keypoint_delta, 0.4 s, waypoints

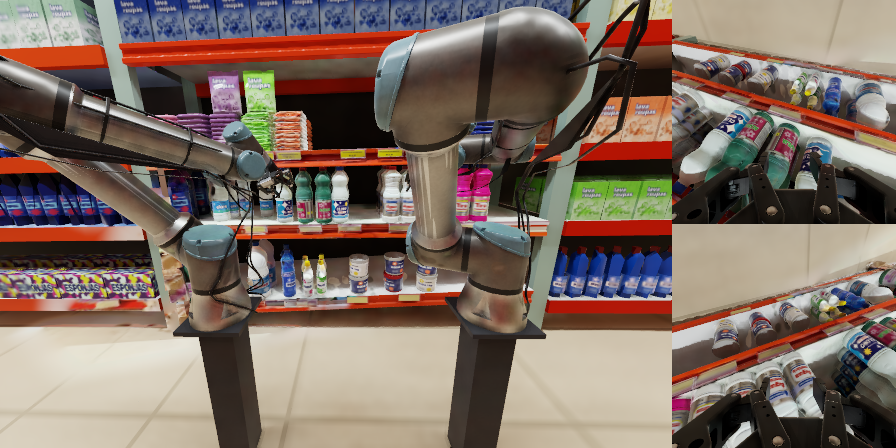R 309 119 955, -21 73 64, -91 -39 14, 57. L -209 112 978, 29 67 69, -92 39 1, 56. Camera 277, -1 25 97, 100 2 0

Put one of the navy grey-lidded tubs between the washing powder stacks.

R481526504487495503509501501 L523527504514494502494498502
